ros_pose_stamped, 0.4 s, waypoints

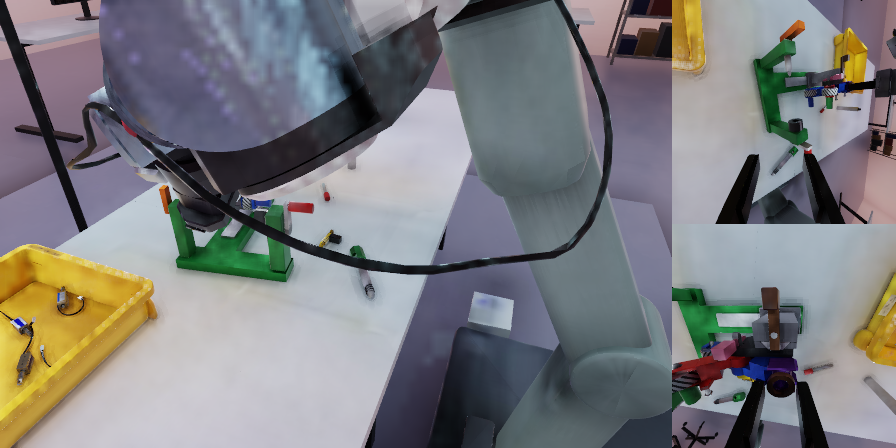R 400 -98 170, -3 4 -100, 17 -98 -4, 30. L 285 215 208, 25 -56 -79, 1 -81 58, 43. Camera -87 676 538, 33 -77 -54, -92 -39 -1
right_pose: {position: {x: 0.4002, y: -0.0978, z: 0.1697}, orientation: {x: -0.996, y: -0.088, z: 0.012, w: 0.021}}
right_gripper: {position: 0.0298}
left_pose: {position: {x: 0.2853, y: 0.2146, z: 0.2078}, orientation: {x: 0.945, y: 0.043, z: 0.118, w: 0.301}}
left_gripper: {position: 0.0434}

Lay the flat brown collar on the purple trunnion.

right_pose: {position: {x: 0.4008, y: -0.0979, z: 0.1690}, orientation: {x: -0.996, y: -0.087, z: 0.012, w: 0.021}}
right_gripper: {position: 0.0429}
left_pose: {position: {x: 0.2852, y: 0.2146, z: 0.2077}, orientation: {x: 0.945, y: 0.043, z: 0.118, w: 0.301}}
left_gripper: {position: 0.0436}
